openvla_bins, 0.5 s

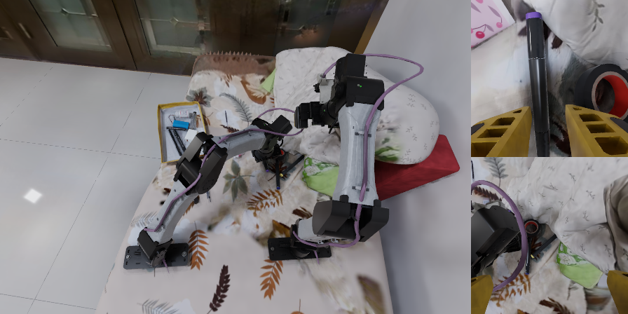R 238 -104 721, -3 7 100, 100 -3 3, 94. L 118 -6 992, 10 23 97, 96 -27 -3, 28. Camera 868, 0 -54 -84

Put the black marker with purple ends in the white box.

128 128 128 128 128 128 255 128 132 133 128 128 128 74
